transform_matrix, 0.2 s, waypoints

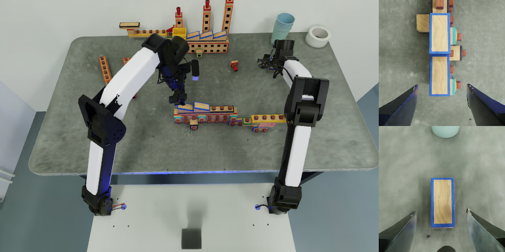R 624 -398 49, 69 -18 -71, -25 -97 0, 53. L 352 23 167, -1 -25 -97, -100 -2 1, 53. Camera -125 -9 823, 48 1 -88, -1 -100 -1
right matrix: 0.682 -0.251 0.687 0.624 -0.179 -0.968 -0.176 -0.398 0.709 -0.003 -0.705 0.049; gripper: 0.053
left matrix: 0.022 -1.000 -0.007 0.352 -0.968 -0.019 -0.250 0.023 0.250 0.012 -0.968 0.167; gripper: 0.053

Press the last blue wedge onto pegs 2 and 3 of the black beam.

right matrix: 0.689 -0.244 0.682 0.636 -0.174 -0.970 -0.170 -0.401 0.703 -0.001 -0.711 0.033; gripper: 0.054
left gripper: 0.054
